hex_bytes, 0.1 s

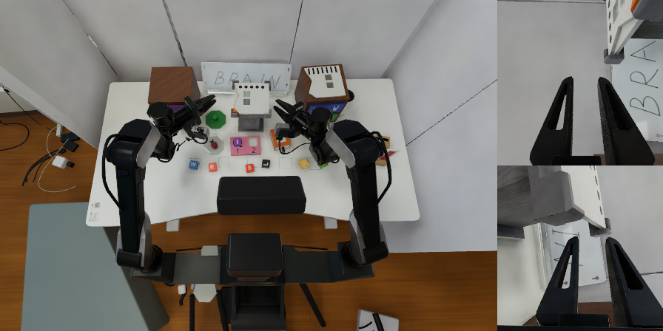R 100 829 495, -68 15 72, 17 -92 35, 27. L -126 788 491, 80 2 60, 0 100 -3, 25. Camera 983, 0 95 32, 100 0 0

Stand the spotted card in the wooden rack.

80D8248207EC86E748BAF803802805800800800C24
